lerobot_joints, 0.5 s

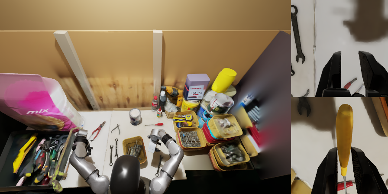R joints -106 -55 108 15 5 -36 61, 291 -134 120, -1 -1 -100, 29 96 -1, 16. L joints -115 73 -133 38 85 -83 35, 206 336 132, -18 -4 -98, -18 98 -1, 21. Camera -50 -61 1051, 66 0 -75, 3 -100 2
{"right_j1.pos": -105.7, "right_j2.pos": -55.2, "right_j3.pos": 108.2, "right_j4.pos": 15.1, "right_j5.pos": 4.6, "right_j6.pos": -36.3, "right_j7.pos": 61.3, "right_grip.pos": 19, "left_j1.pos": -114.6, "left_j2.pos": 73.4, "left_j3.pos": -133.3, "left_j4.pos": 38.1, "left_j5.pos": 84.5, "left_j6.pos": -83.0, "left_j7.pos": 34.8, "left_grip.pos": 26}

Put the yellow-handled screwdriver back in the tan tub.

{"right_j1.pos": -110.0, "right_j2.pos": -45.2, "right_j3.pos": 105.6, "right_j4.pos": -0.2, "right_j5.pos": 10.8, "right_j6.pos": -14.3, "right_j7.pos": 63.6, "right_grip.pos": 0, "left_j1.pos": -114.6, "left_j2.pos": 73.4, "left_j3.pos": -133.3, "left_j4.pos": 38.1, "left_j5.pos": 84.5, "left_j6.pos": -83.0, "left_j7.pos": 34.8, "left_grip.pos": 25}
